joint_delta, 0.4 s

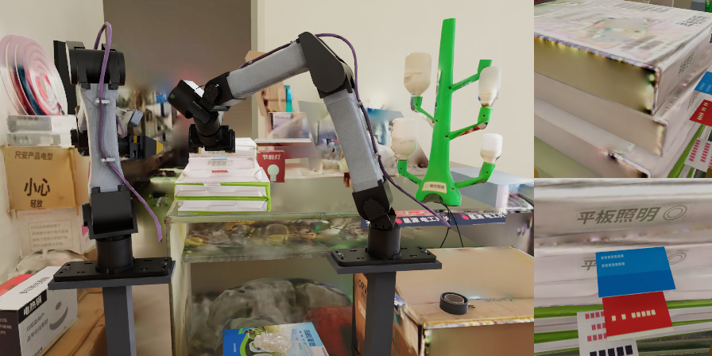R joints 60 111 90 -34 52 46, 346 80 203, 86 -7 -50, -8 -100 1, 66. L joints 21 99 52 25 78 20, 406 247 207, 54 -84 -8, -84 -54 3, 59. Camera -711 61 315, 98 -12 -18, -12 -99 0

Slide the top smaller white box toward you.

R500503501501498499501 L508496508463512526507
